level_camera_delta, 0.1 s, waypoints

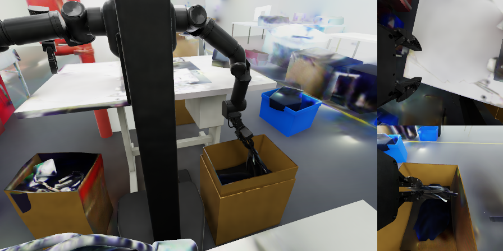R 403 807 1066, 51 86 3, -82 50 -26, 7. L -727 312 1093, -9 100 -5, 48 0 -88, 87. Camera 465, 0 52 86, 100 0 0

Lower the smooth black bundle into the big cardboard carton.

R465525492499500506493 L500499500500500500498
